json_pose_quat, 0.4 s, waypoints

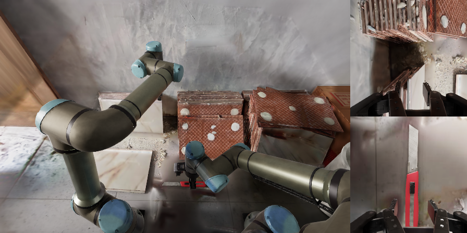R 200 6 63, 0 0 -100, 100 2 0, 56. L 624 194 276, 0 0 -100, -100 5 0, 40. Camera -128 58 930, 67 4 -74, 4 -100 -3
{"right": {"position": [0.200, 0.006, 0.063], "rotation": [0.000, -0.700, -0.714, 0.001], "gripper": 0.056}, "left": {"position": [0.624, 0.194, 0.276], "rotation": [0.002, -0.691, 0.723, -0.001], "gripper": 0.040}}

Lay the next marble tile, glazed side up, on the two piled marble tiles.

{"right": {"position": [0.200, 0.005, 0.064], "rotation": [0.001, -0.700, -0.714, 0.001]}, "left": {"position": [0.622, 0.193, 0.236]}}
